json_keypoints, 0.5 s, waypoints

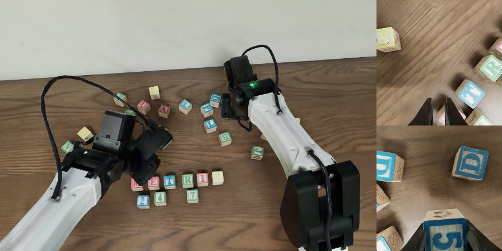R 549 -175 69, 37 -7 -93, -16 -99 1, 30. L 400 65 111, 31 -39 -87, -76 -65 1, 12. Camera 168 -15 749, 45 -2 -89, -7 -100 -1
{"right": {"points": [504.6, -166.6, 179.7, 553.4, -150.2, 68.4, 545.4, -199.6, 69.0]}, "left": {"points": [362.4, 112.1, 214.6, 388.0, 55.0, 111.0, 412.2, 75.6, 110.6]}}

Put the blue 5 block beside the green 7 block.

{"right": {"points": [411.5, -76.2, 225.4, 438.1, -30.5, 116.3, 460.3, -57.0, 116.1]}, "left": {"points": [372.4, 215.2, 196.7, 360.7, 145.5, 98.5, 391.4, 147.0, 98.6]}}
